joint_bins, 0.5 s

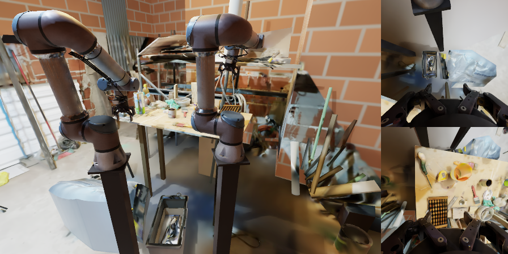R joints 57 -96 100 -106 -78 -3, 522 -417 1245, 28 7 -96, 45 87 19, 87. L joints 70 -97 136 -128 -90 -8, 377 311 1002, 0 0 -100, 19 98 0, 87. Camera -806 -23 1443, 92 -9 -39, -10 -100 -1

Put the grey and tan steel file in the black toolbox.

152 187 109 105 112 198 254 128 128 128 128 128 128 252
